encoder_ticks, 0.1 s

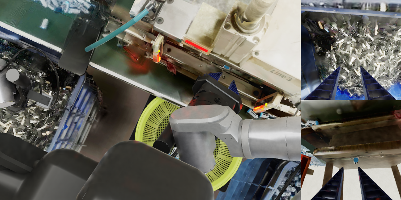R joints -112 -45 101 -135 -51 89 -136, 395 -96 177, 63 -13 -77, 19 98 -1, 34. L joints -26 86 -83 -102 51 27 125, 144 451 -125, 0 0 -100, -100 -9 0, 45. Camera 139 -4 1051, 14 7 -99, 42 -91 0
773,1534,3193,514,1469,3060,506,34,1757,3032,1101,889,2633,2357,3473,45

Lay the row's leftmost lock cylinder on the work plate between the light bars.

759,1533,3176,458,1447,3097,541,34,1757,3032,1101,889,2633,2357,3473,45
